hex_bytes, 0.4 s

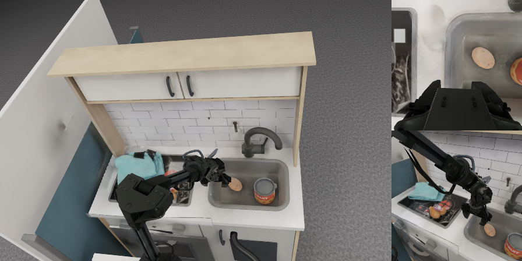R -87 812 506, -3 96 29, 99 7 -13, 43. Camera 855, -13 74 66, 98 18 0

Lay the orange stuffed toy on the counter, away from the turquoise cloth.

7A754B7477B17A0A8526C
